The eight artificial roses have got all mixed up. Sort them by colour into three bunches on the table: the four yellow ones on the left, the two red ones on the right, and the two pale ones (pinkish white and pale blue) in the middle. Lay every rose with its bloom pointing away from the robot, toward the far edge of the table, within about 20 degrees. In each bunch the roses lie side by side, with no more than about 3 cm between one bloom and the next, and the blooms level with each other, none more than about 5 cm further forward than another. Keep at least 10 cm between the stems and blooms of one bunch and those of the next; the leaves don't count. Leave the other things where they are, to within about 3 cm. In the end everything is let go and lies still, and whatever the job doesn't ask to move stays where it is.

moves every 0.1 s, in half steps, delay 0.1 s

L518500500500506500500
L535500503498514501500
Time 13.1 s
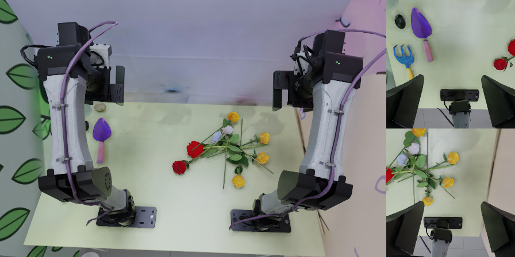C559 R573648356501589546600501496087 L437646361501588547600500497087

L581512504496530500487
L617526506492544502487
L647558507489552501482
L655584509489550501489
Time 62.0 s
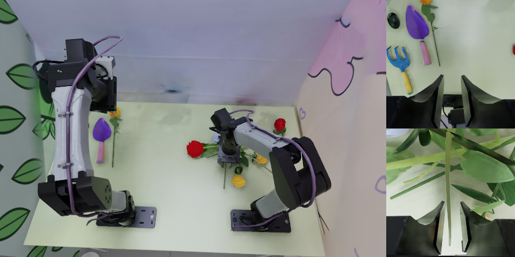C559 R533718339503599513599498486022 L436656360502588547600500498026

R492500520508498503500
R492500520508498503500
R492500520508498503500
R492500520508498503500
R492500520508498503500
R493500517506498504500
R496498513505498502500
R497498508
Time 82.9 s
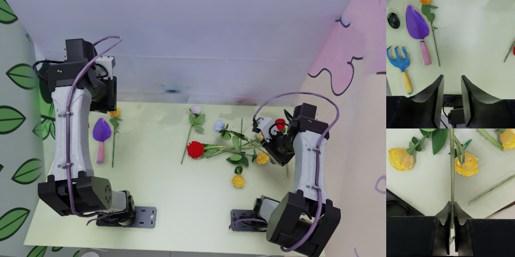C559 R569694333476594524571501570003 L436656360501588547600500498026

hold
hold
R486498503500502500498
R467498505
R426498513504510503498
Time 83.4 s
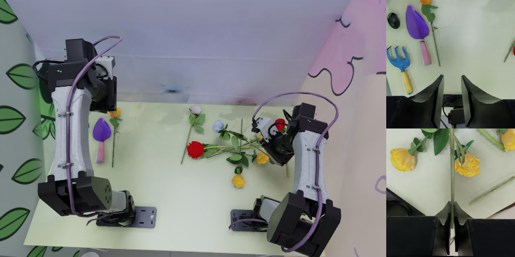C559 R567694333475594523571502571003 L436656360501588547600500498026

R396500521505518502498
R374504530508532503498
R369512537506548504498
R366514545508566503498
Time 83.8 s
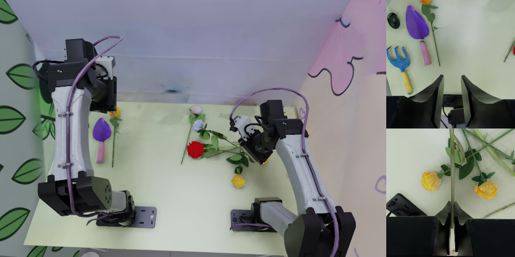C559 R547692333472593523568503573003 L436656360501588547600500498026

R364512555510580502498
R361512566513592503498
R355500577520602504498
R350492585527610504498
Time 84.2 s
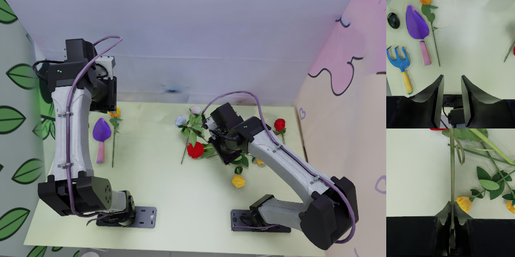C559 R524695334480595525584504555003 L436656360501588547600500498026

R347490584529614503498
R366506576529608503498
R390520567525602501498
R430554551521584496498
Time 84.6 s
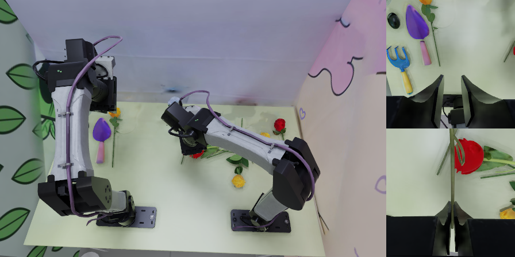C559 R497693342492592538599503514003 L436656360501588547600500498026

R456582542517568494498
R484606530513548491498
R493614530514532493498
R497606529513518495498
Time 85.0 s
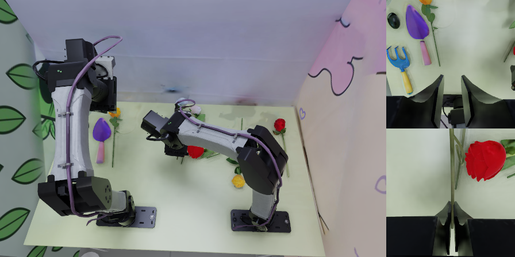C559 R488704344506592540599500484003 L436656360501588547600500498026

R497600529514512497498
R492578529514506497498
R492560529514504497498
R493544526513504495498
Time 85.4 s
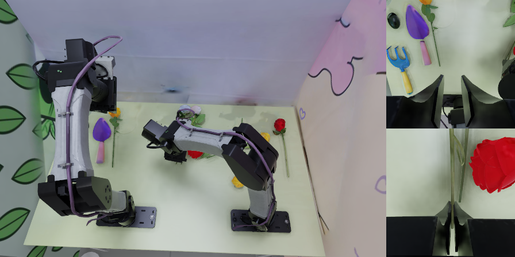C559 R487715345508591540598501479003 L436656360501588547600500498026

R498534523513504494498
R505532520512504492498
R507528519512504492498
R510526520512502492498
